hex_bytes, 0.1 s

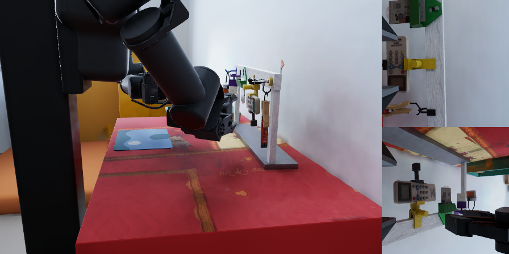R 119 177 901, 44 0 90, 0 -100 0, 66. L 79 124 1033, 100 0 8, 8 0 -100, 60. Camera 334, 0 24 97, 100 0 0

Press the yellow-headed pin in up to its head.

done
